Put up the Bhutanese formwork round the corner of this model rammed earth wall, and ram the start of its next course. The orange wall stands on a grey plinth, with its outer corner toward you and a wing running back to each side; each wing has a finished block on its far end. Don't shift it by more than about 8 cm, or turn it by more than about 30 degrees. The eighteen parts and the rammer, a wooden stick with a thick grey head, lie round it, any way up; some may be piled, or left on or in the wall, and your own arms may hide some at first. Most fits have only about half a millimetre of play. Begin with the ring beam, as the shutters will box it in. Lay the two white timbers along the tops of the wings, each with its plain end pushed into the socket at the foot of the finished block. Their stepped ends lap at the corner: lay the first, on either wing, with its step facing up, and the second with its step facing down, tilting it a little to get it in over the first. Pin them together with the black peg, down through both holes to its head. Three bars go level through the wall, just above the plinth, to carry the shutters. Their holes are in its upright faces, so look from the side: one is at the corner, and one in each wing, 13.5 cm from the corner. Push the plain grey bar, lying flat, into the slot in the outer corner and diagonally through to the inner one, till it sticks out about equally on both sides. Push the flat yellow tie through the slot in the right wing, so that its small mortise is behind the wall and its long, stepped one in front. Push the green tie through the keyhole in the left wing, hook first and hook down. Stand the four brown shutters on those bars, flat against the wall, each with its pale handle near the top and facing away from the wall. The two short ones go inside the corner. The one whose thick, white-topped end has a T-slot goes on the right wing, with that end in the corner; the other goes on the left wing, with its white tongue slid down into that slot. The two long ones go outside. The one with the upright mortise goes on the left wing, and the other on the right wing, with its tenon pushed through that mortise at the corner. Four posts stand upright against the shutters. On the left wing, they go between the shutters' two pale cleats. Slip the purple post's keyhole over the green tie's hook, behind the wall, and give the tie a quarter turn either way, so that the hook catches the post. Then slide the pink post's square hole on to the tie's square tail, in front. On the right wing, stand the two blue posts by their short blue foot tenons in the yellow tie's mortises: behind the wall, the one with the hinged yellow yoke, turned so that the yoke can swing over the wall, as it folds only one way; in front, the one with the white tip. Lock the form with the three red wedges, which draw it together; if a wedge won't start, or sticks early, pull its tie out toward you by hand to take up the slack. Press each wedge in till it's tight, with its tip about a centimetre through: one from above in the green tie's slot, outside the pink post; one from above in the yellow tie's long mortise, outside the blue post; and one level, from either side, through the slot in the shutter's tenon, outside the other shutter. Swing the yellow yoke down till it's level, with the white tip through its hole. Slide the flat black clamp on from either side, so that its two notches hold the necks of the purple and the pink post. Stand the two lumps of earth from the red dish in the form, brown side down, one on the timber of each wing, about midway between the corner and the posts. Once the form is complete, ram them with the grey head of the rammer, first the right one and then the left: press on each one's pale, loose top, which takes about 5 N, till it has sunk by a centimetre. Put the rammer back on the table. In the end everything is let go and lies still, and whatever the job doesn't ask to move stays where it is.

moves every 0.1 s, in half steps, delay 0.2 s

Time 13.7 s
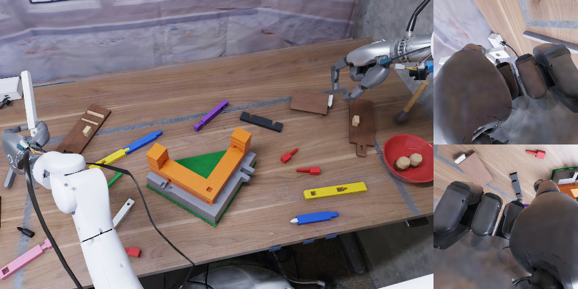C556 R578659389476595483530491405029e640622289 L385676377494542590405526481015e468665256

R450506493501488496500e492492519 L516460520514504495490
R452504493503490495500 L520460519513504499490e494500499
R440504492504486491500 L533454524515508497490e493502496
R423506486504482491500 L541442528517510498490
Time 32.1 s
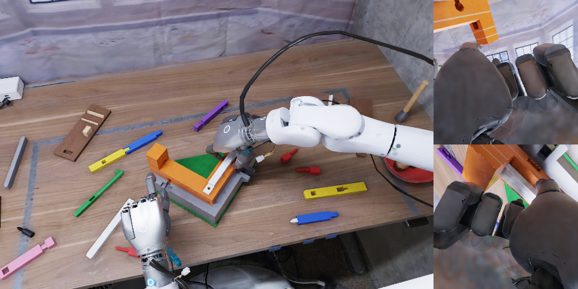C556 R510697363506599513583502444034e621625310 L468686339498542591450421536027e452664197

R497454497
R497452497
R497454497
R497472497
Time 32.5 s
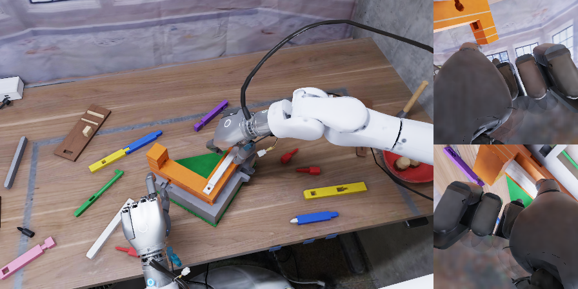C556 R510690363506599513583502444034e622623310 L468686339498542591450421536027e452664197

R496488499
R499498498
R499498496
R499498496
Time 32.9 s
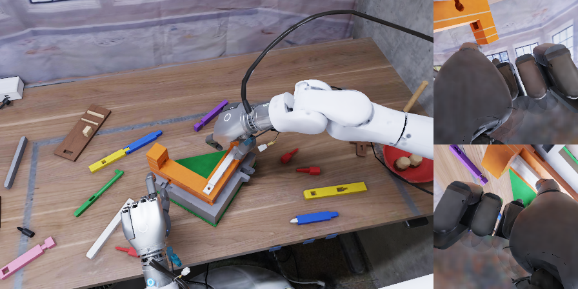C556 R510686363506599514583503444034e623621311 L468686339498542591450421536027e452664197

hold
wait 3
R489494510501508502500 L489498512492498500500
R481488518503514505500 L478496524484496500500
R468488523503520507489 L462492530477492501500
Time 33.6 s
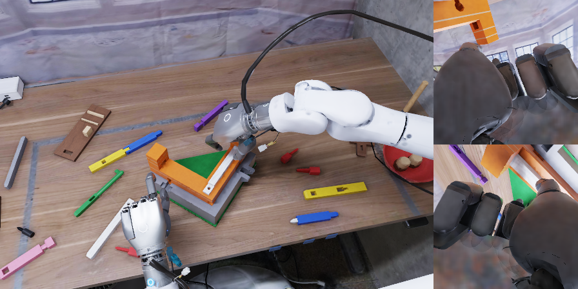C556 R510685363506599513582503443034e622621311 L468687339498544590449422537027e452664197

R465494529502526509489 L453496532473490500500
R460498530500530510500 L444498528471488499500
R460502530498530510500 L439500525470486497500
R460504532495530511500 L437500514470484495500
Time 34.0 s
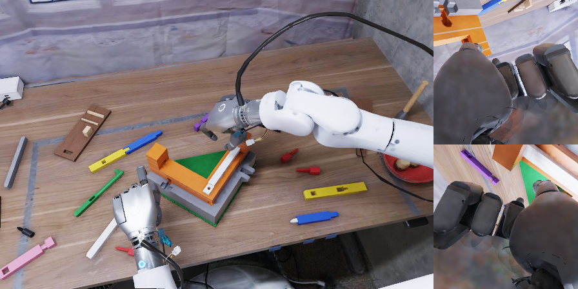C556 R504683369503599514571508430026e618625312 L460689344493561579447431548027e448664200

R464508533493532511500 L439496508473484494500
R466510531491532510500 L441496498474482490500
R466510531489530510500 L442496493474482488500
R468512530488530509500 L448496486477482484500
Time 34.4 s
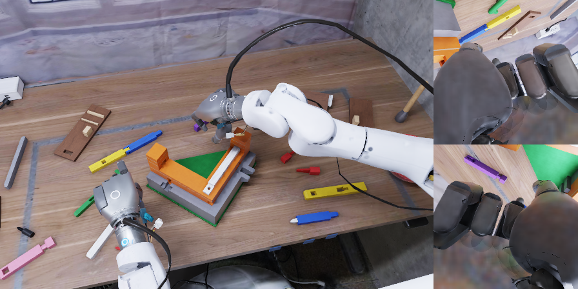C556 R497684376498599511552510415026e609631314 L447692346488578561438446556027e444664206

R468512532487530511500 L451496480477480484500
R471514528488526509500 L461498472477480482500
R478516524488522507500 L470498472480482479500e515510514
R483518519488518506500 L479502468483482477500e530514505
